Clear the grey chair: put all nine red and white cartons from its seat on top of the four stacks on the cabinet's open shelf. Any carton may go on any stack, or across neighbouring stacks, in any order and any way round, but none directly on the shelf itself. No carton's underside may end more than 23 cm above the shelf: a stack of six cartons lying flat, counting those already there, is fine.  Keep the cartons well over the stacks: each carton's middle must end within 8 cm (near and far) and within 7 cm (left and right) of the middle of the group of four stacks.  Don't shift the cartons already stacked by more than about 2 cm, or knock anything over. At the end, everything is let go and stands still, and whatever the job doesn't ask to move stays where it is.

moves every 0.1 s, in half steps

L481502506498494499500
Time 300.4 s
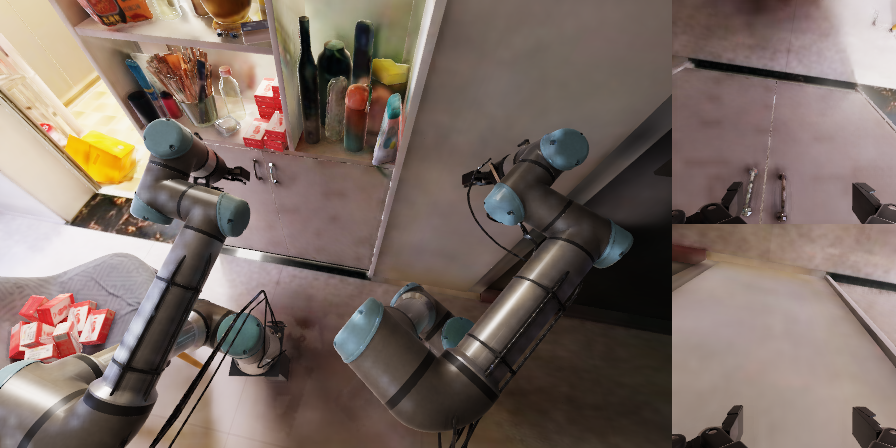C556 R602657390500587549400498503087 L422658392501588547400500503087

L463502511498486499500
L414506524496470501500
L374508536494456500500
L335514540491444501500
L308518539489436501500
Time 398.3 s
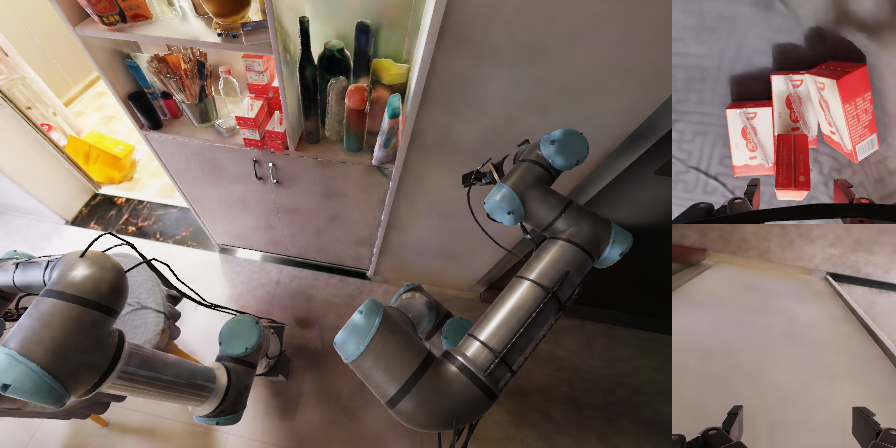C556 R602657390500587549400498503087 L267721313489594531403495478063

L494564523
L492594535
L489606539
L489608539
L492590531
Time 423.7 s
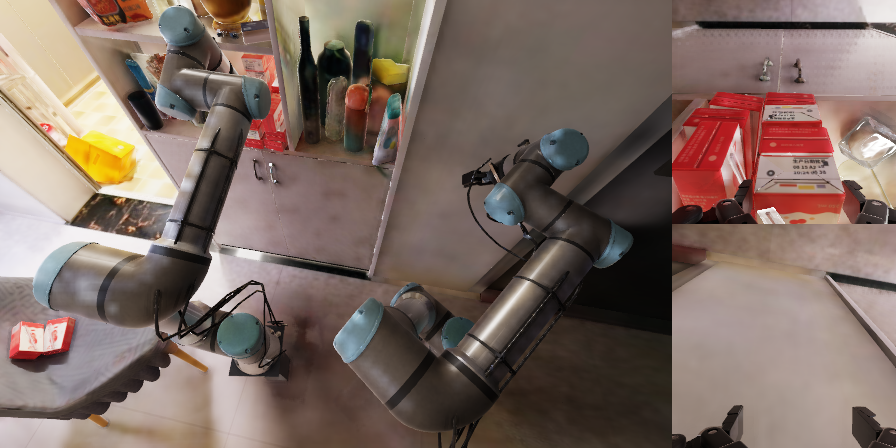C556 R602657390500587549400498503087 L432629441509587549402500518073

L498500499
hold
L500500500
L497496491
L496490482
L492474460
L487462439
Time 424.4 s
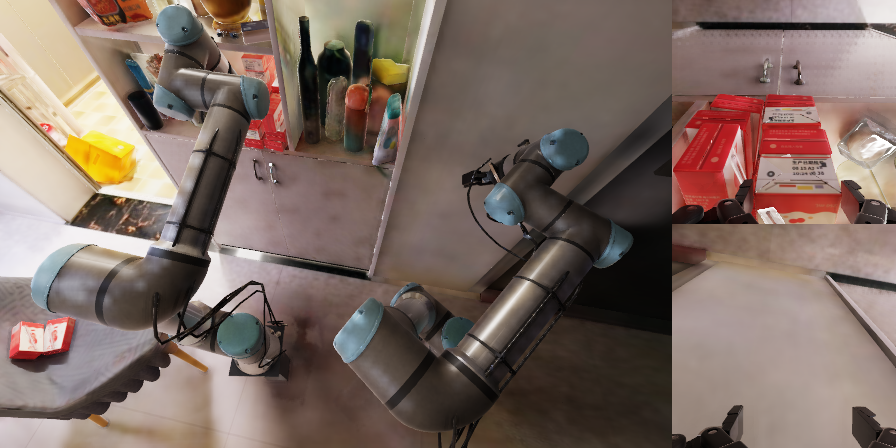C556 R602657390500587549400498503087 L432628439509587549402500518073

L456458424500498500500
L426458418
L389484429495478496500
L361510443492460493500
L344542461485438489508
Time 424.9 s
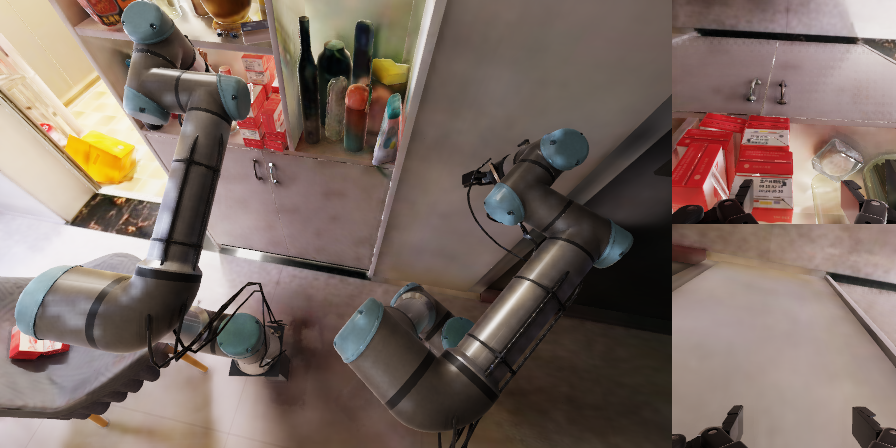C556 R602657390500587549400498503087 L420624429506587548401501511073

L337566475480422485508
L333580482478410482513
L332592486477402482513
L331598484478398482508
L329600481478396484505
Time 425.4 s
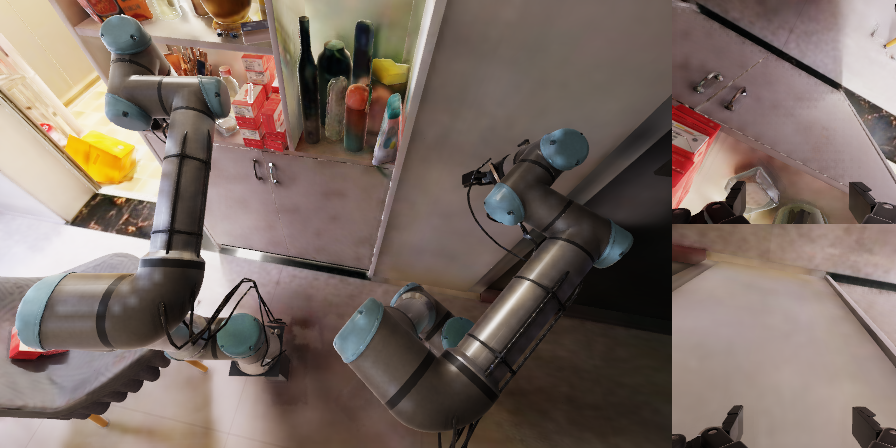C556 R602657390500587549400498503087 L395635426494592539407509465085

L327602474480396485500
L327604470481396487500
L327604463483394488500
L327606457482394490500
L325606450484394491500
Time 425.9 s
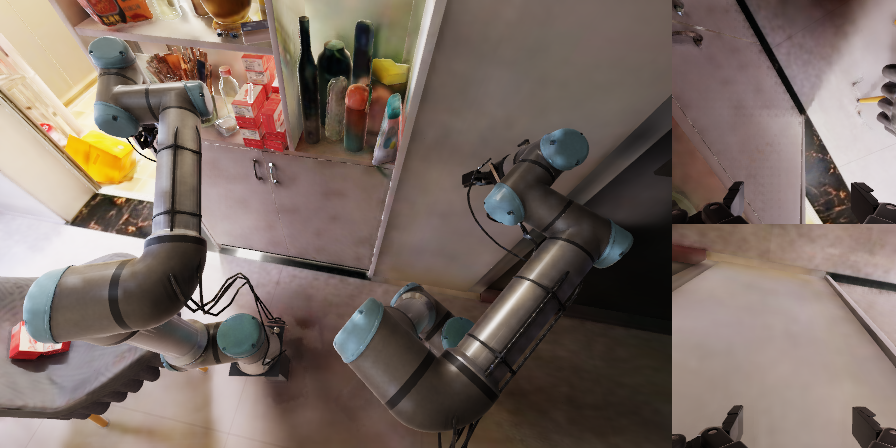C556 R602657390500587549400498503087 L369650422483596523440509421086

L325606442484394492500
L326608434485394493500
L326608427485392495500
L329608420486394497500
L331608414485394499500
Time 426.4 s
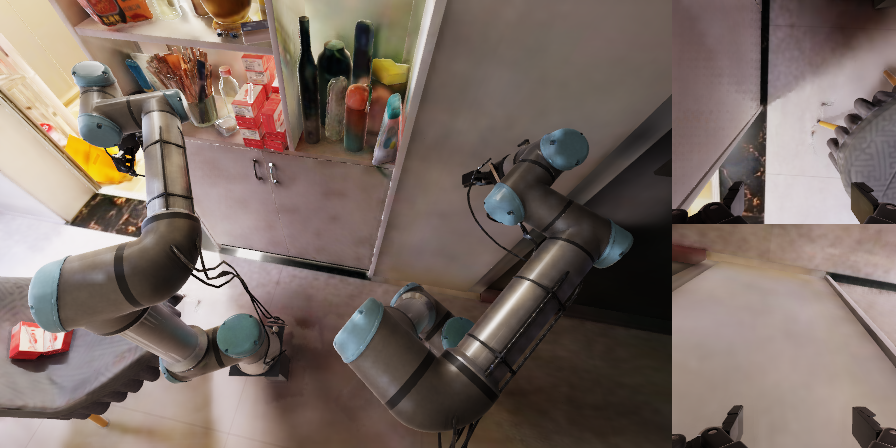C556 R602657390500587549400498503087 L343666412479598504491503400086

L334608404487394502500
L336608399486394504500
L338606391485396506500
L343606384487398506500
L347606377487398508500
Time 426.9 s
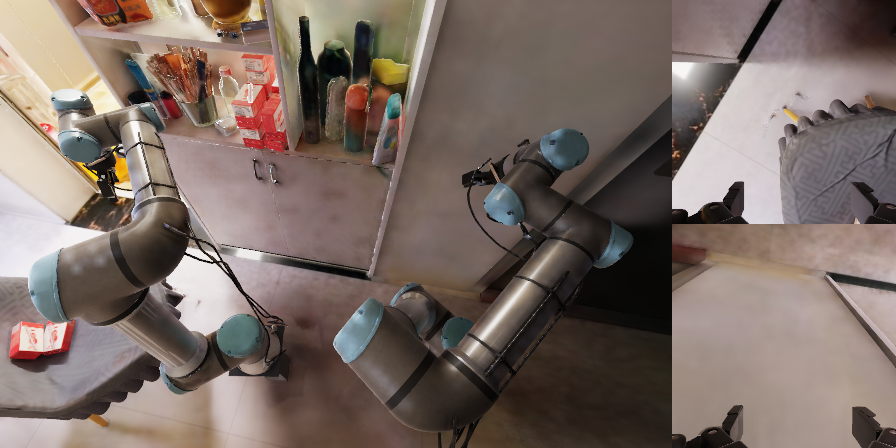C556 R602657390500587549400498503087 L321681399479597488540497408086

L351606372486400510500
L357604366485402512500
L361604361483402513500
L365604356483404513500
L368604351482406515500
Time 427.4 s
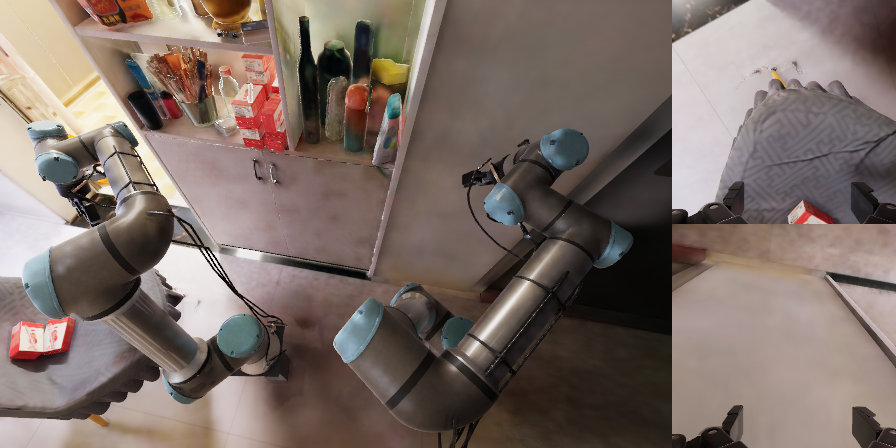C556 R602657390500587549400498503087 L297698378485594469583495444086

L374602346482408515500
L380602342482410517500
L386600337479412518500
L389600334479412518500
L393600334479416518500
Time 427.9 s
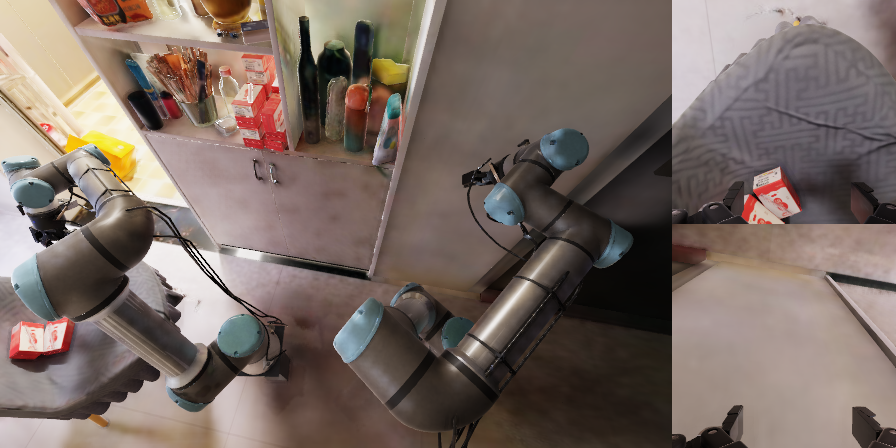C556 R602657390500587549400498503087 L278713354495589455599500489086

L395602334479418518500
L408614347482432515500
L418624361485446512500
L439614393491464508500
L454598422494478504500
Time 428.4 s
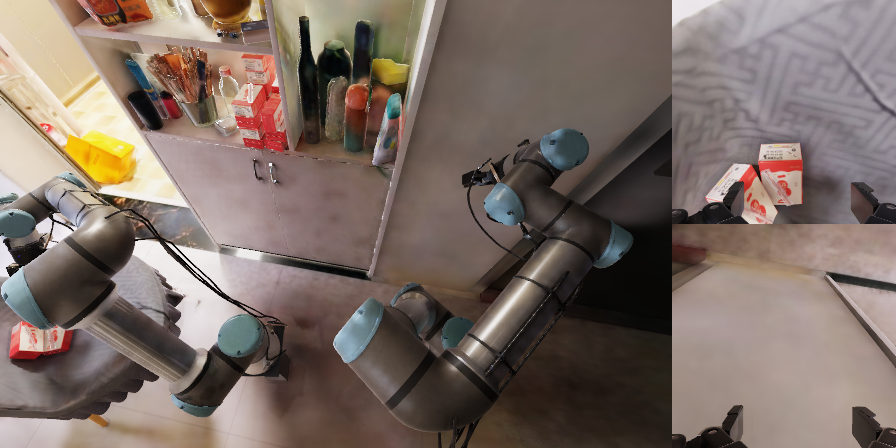C556 R602657390500587549400498503087 L265729333505585448597508521086

L472568451497488503500
L485544470497494501500
L493526483
L497516491
L498510493
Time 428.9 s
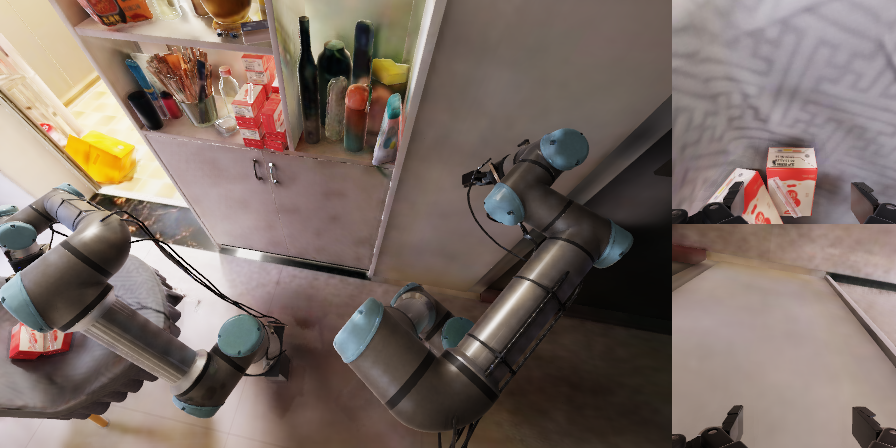C556 R602657390500587549400498503087 L262735329506585447597509525086

L499506496
L501504496
hold
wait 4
L499510496
L499522491502500501500
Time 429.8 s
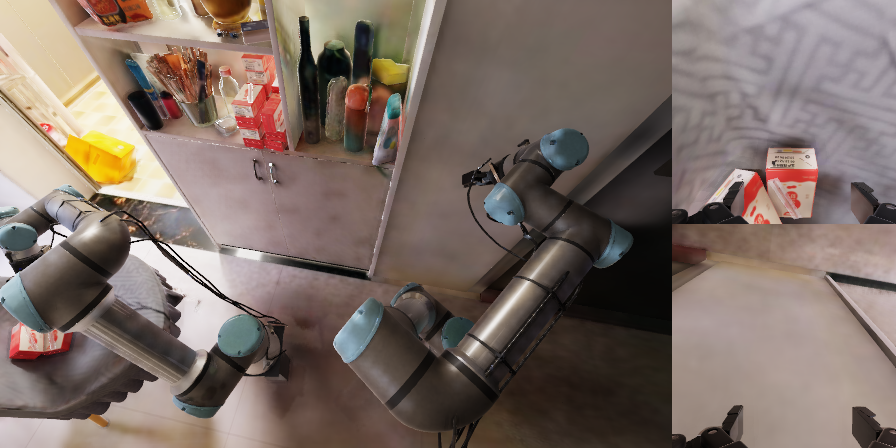C556 R602657390500587549400498503087 L262736328506585447596509525086

L499550478506500502500
L501576466508500503500
L501592460508500501500
L502598456506500500500
L504586457
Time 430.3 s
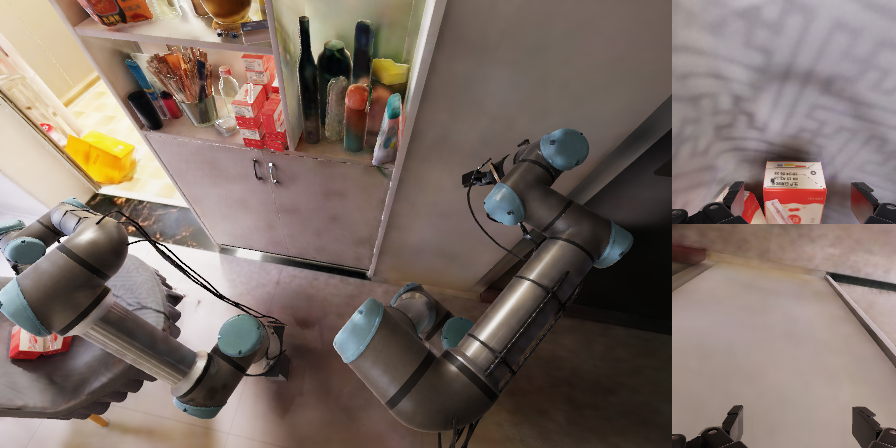C556 R602657390500587549400498503087 L262746324505586449596509525086

L505572460
L506552462
L508536465
L505522472
L503514478
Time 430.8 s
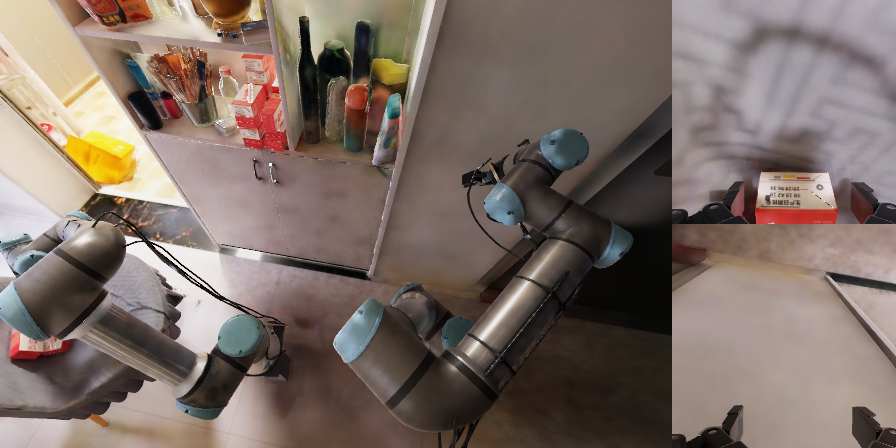C556 R602657390500587549400498503087 L263755318506587450596508525086

L503506486
L501502492
L499500496500500500460
L499498497499500502460
L499498497501500503460
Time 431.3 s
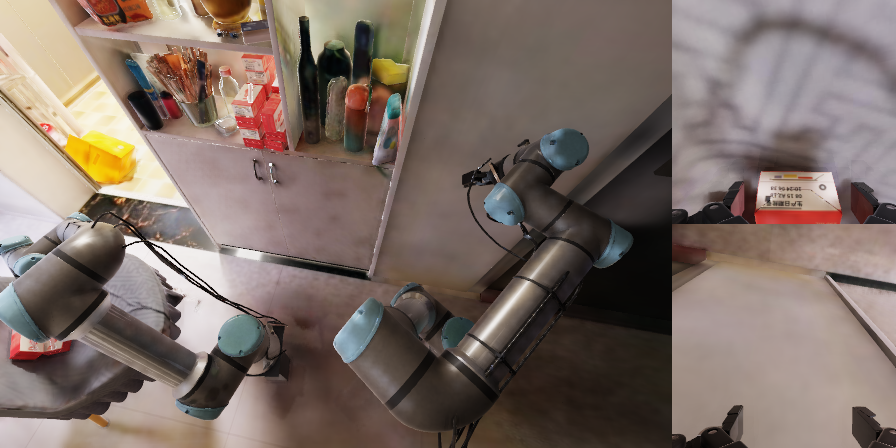C556 R602657390500587549400498503087 L263756316506587450596508525086

hold
L500498500502500501460
L500496500500500500460
L500498500500500500460
L500498500500500500460
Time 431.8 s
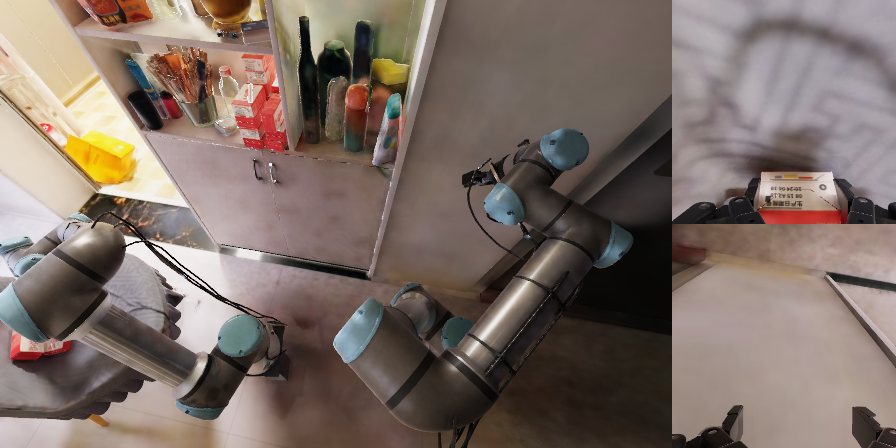C556 R602657390500587549400498503087 L264756316505587450596509525061

L509494503500500500460
L518490508
L543480516
L565468526
L586436533
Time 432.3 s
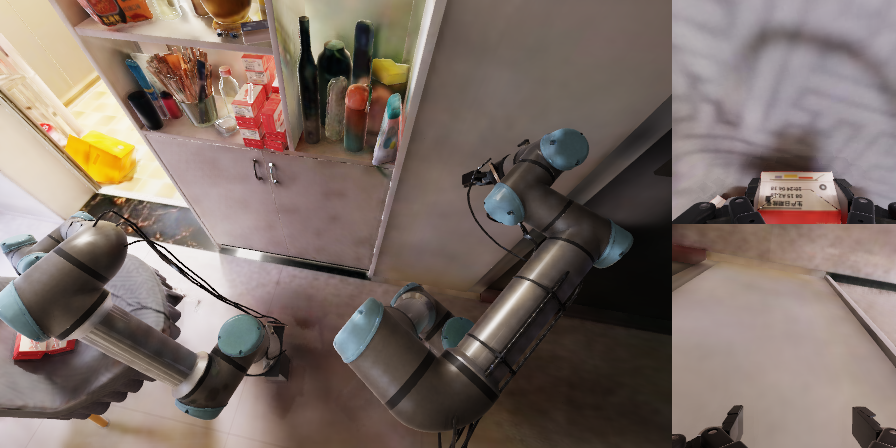C556 R602657390500587549400498503087 L268754317506587450596508525061

L599408537
L608376544502504501490
L612354550503506499490
L606346569506520496490
L598346585509532492490
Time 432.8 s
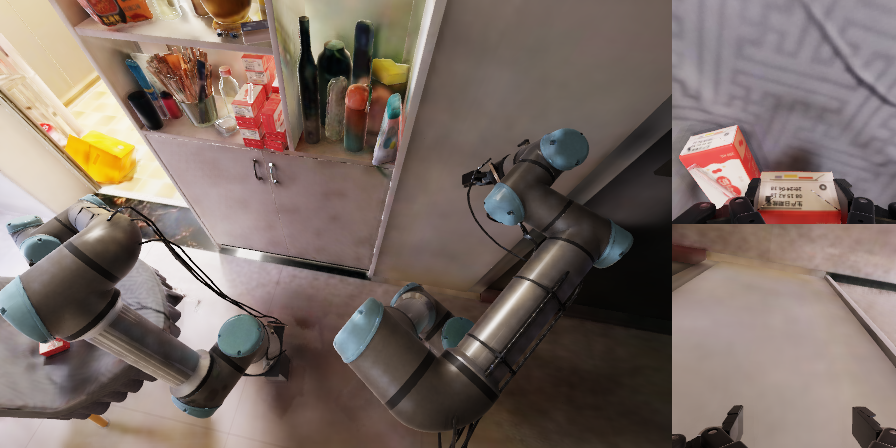C556 R602657390500587549400498503087 L283736325505587451597508522061

L583354612515552486490
L571362633521570482490
L564368648524584478490
L561372659525592477490
L564374663524598478490
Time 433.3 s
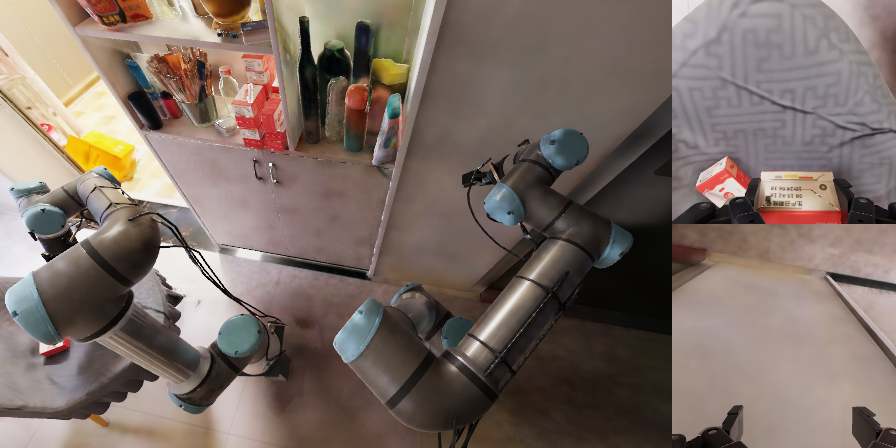C556 R602657390500587549400498503087 L294716344497592460599497487061

L568374664524602478490
L575374660523604480490
L581374656523606482490
L588374647522606484490
L594372643522606486490
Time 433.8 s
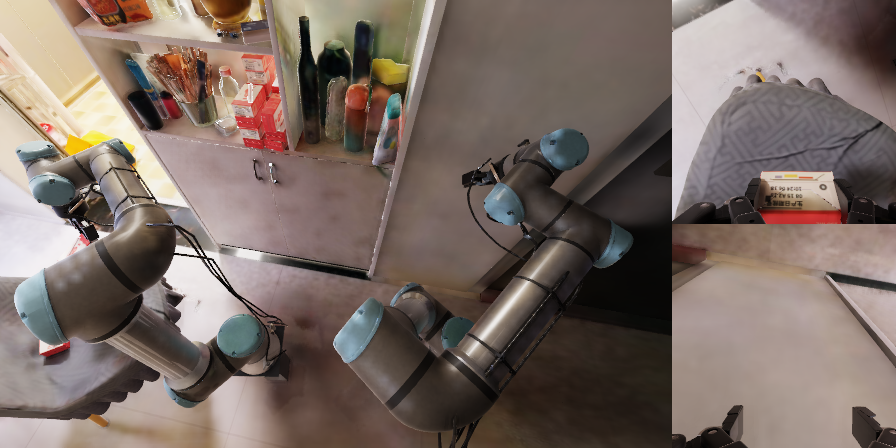C556 R602657390500587549400498503087 L305698367489596475578492438061

L601372635521606488490
L604370630520606490490
L611370621520608492490
L615370616519608494490
L620370608520608496490
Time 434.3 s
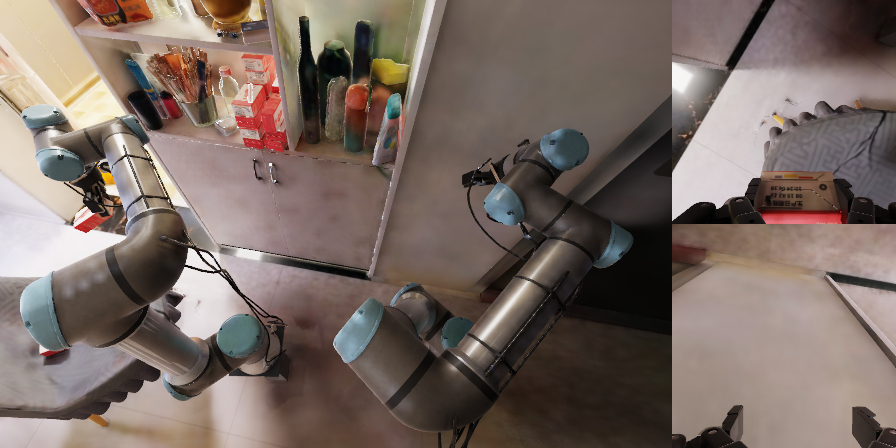C556 R602657390500587549400498503087 L321680387486599492533497405061

L625370601520608498490
L630370592518608502490
L632370584520608504490
L635370575519608506490
L638370567519608506490
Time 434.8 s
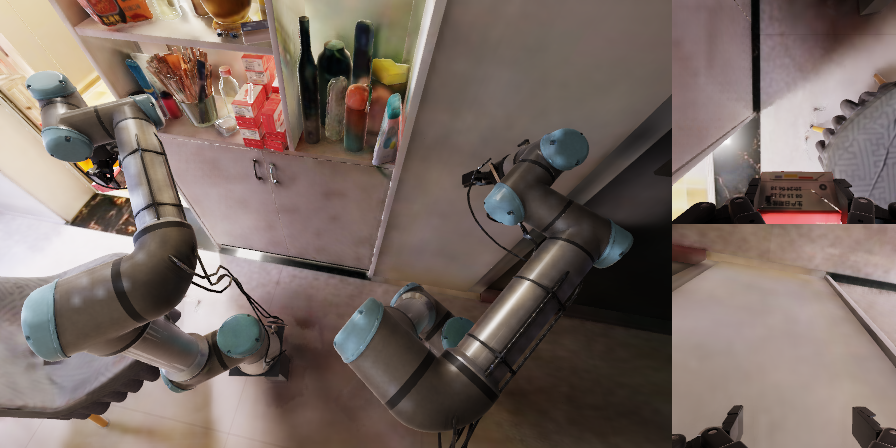C556 R602657390500587549400498503087 L340661400486599510477507403061

L641370558520606509490
L643370552520606511490
L646372542521606513490
L647372534522606516490
L646372523523606518490
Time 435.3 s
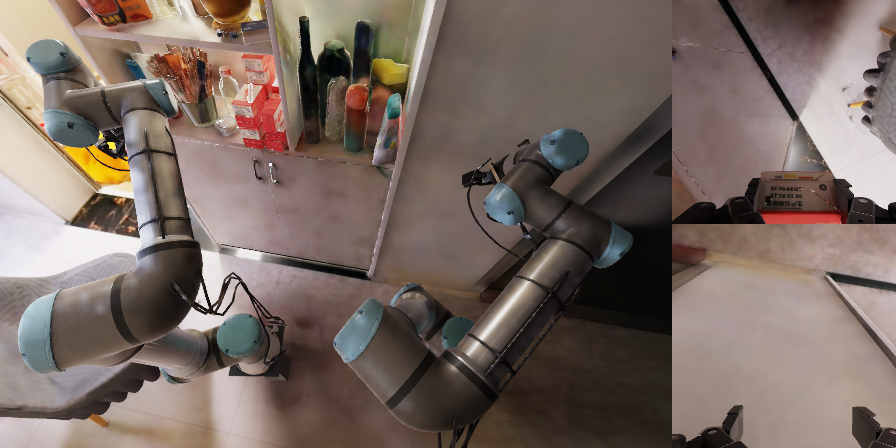C556 R602657390500587549400498503087 L361642408491596527429512431061

L646372517523606518490
L645374506525604521490
L645374500527604522490
L647380494527600522490
L648386492527596522490
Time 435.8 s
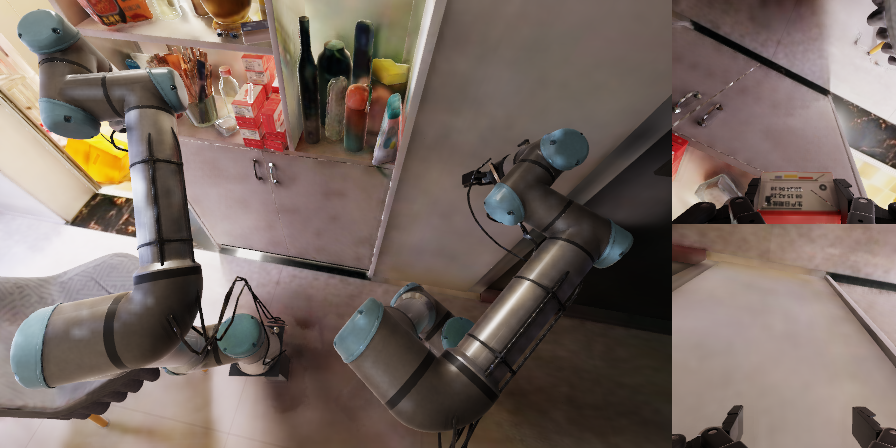C556 R602657390500587549400498503087 L382624409500591541403509479061

L649402497523582520490
L649416503520570517490
L651438515515552513490
L654456526511538510490
L651474535508524507490
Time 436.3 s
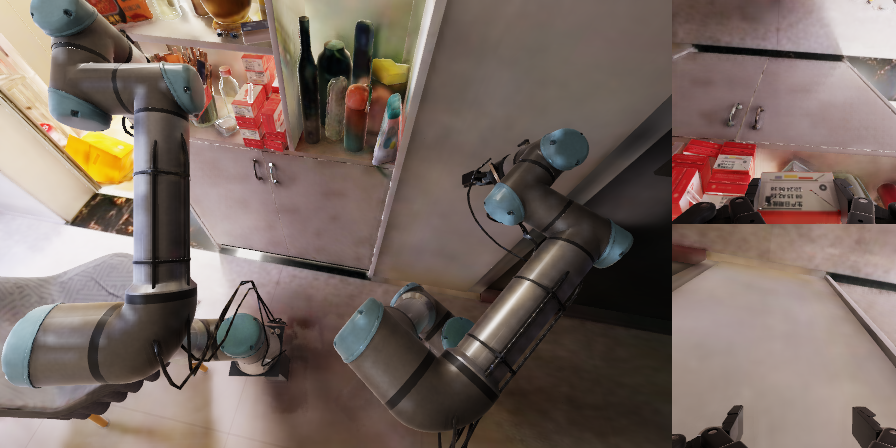C556 R602657390500587549400498503087 L402614410507588548401502512061

L649486541505514504490
L623492537504506501490
L597498530
L565498520
L540498513
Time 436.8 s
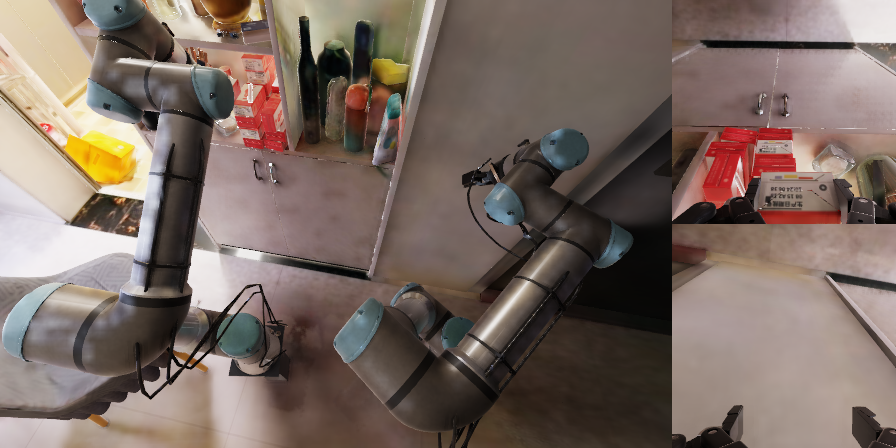C556 R602657390500587549400498503087 L422612416509587549402500517061

L521498507
L511500504
L506498502
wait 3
L507502511
L514506522
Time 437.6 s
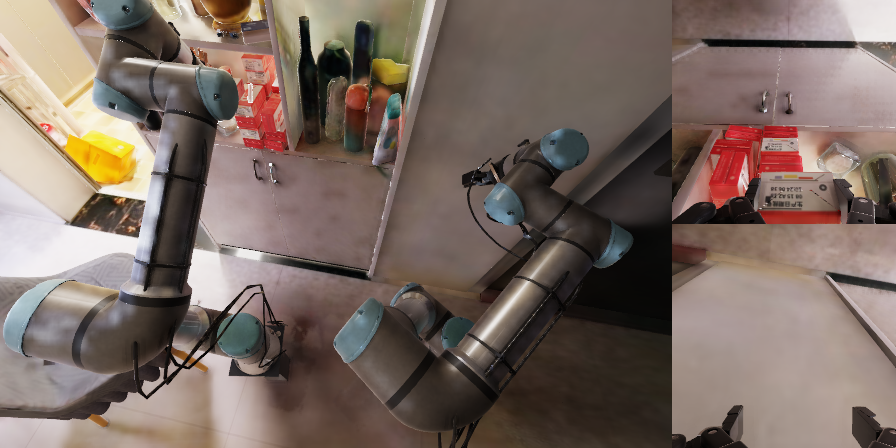C556 R602657390500587549400498503087 L424612417509587549402500517061

L527512547
L536518569
L540518589
L539518604
L532520599
